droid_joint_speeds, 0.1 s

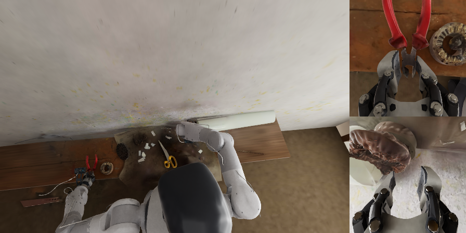R joints -6 -92 -58 -57 -102 -43 -2, 549 -110 84, 41 -20 -89, 17 98 -14, 40. L joints 113 -26 -63 -58 22 -20 11, 266 643 58, 68 4 -73, 5 -100 0, 26. Camera 66 23 1395, 40 -3 -91, -11 -99 -2

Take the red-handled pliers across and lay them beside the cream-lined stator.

[-0.19, -0.07, -0.08, 0.35, -0.08, 0.11, -0.15, 0.68, -0.25, -0.23, 0.10, 0.32, 0.20, -0.11, 0.02, 1.00]
